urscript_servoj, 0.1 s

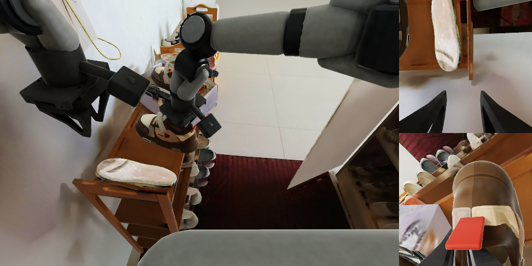R joints -80 4 -74 -77 -59 -62 -47, 469 112 88, 24 5 -97, -69 71 -13, 12. L joints -145 74 -121 -117 24 14 -81, 308 251 243, 1 8 -100, -98 19 1, 36. Torso joints 360. Base. Camera 65 62 471, 69 2 -72, 0 -100 -2
servoj([-1.4002, 0.0783, -1.2874, -1.3385, -1.0257, -1.0788, -0.8238]) # right
rq_move(220) # right
servoj([-2.5319, 1.2836, -2.1170, -2.0499, 0.4116, 0.2420, -1.4059]) # left
rq_move(153) # left
set_torso([0.360])
set_base([0.000, 0.000, 0.0000])

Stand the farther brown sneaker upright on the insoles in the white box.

servoj([-1.3544, -0.0561, -1.2639, -1.2074, -1.0926, -1.0970, -0.8240]) # right
rq_move(255) # right
servoj([-2.5387, 1.2976, -2.1232, -2.0535, 0.4101, 0.2420, -1.4078]) # left
rq_move(148) # left
set_base([0.000, 0.000, 0.0015])
